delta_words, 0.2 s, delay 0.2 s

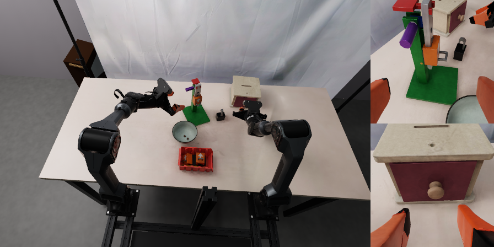R 341 858 648, 9 50 86, 99 0 -10, 50. L -27 728 598, 74 50 45, 52 -1 -85, 90. Camera 943, 2 84 54, 100 -2 0

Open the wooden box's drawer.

R right 4 down 15 away 29 tipaway 0 L right 0 tipaway 0 open 1
